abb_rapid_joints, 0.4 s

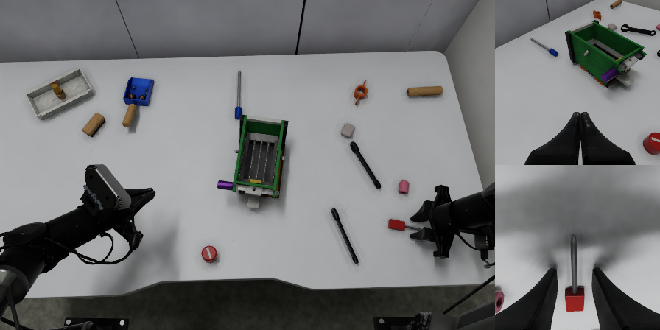R joints -32 101 -39 27 41 48, 225 -358 15, 6 28 -96, -98 20 0, 31. L joints 11 71 -20 92 -44 -49, 256 192 151, 55 -64 -53, -76 -66 0, 0. Camera 9 2 853, 40 0 -92, -1 -100 -1
T_ROB_R: MoveAbsJ [-31.5,101.3,-39.3,26.5,40.7,47.8], vmax, fine, tool0;
T_ROB_R: g_MoveTo 31.2;
T_ROB_L: MoveAbsJ [10.9,70.5,-19.6,91.7,-43.6,-49.4], vmax, fine, tool0;
T_ROB_L: g_MoveTo 0.0;

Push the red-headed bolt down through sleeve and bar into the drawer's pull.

T_ROB_R: MoveAbsJ [-31.3,101.2,-39.3,26.4,40.7,48.0], vmax, fine, tool0;
T_ROB_R: g_MoveTo 0.0;
